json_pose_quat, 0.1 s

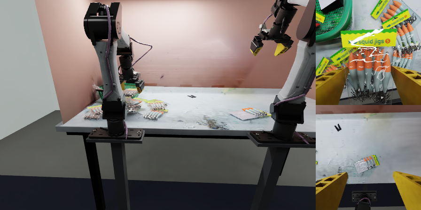R 281 -357 318, 46 -1 -89, 0 -100 2, 94. L 291 310 120, 27 -6 -96, -22 -98 0, 89. Camera -519 126 329, 94 4 -33, 5 -100 0
{"right": {"position": [0.281, -0.357, 0.318], "rotation": [0.007, 0.972, 0.002, 0.236], "gripper": 0.094}, "left": {"position": [0.291, 0.310, 0.120], "rotation": [0.013, 0.984, -0.110, 0.137], "gripper": 0.089}}

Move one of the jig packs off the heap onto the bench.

{"left": {"position": [0.274, 0.270, 0.122], "rotation": [0.011, 0.987, -0.099, 0.124], "gripper": 0.049}}
